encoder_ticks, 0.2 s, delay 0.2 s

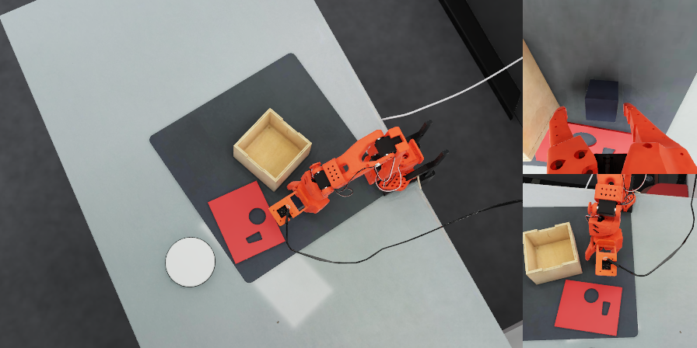R joints 1 -8 35 51 -74, 198 -9 35, 21 0 -98, -21 98 -5, 52. Camera 414 256 1466, -11 -24 -96, -91 42 0
2061,1954,2450,2626,1211,52

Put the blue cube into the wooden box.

2072,1995,2471,2567,1213,9
